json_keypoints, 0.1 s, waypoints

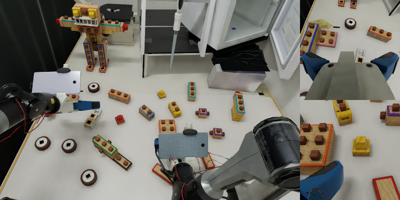R 250 -134 41, 87 2 -49, 1 -100 -2, 88. L 376 214 94, 70 -13 -70, -5 -99 12, 54. Camera -136 -16 705, 66 -5 -75, -3 -100 5
{"right": {"points": [145.2, -136.1, 100.0, 249.0, -80.1, 41.5, 250.1, -188.1, 39.9]}, "left": {"points": [291.3, 229.2, 177.7, 373.7, 177.4, 98.3, 377.7, 250.7, 89.2]}}

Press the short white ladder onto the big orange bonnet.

{"right": {"points": [144.8, -136.7, 100.0, 248.3, -80.0, 41.6, 249.8, -188.5, 39.9]}, "left": {"points": [275.6, 217.4, 166.8, 338.1, 163.9, 72.1, 354.0, 235.3, 70.5]}}
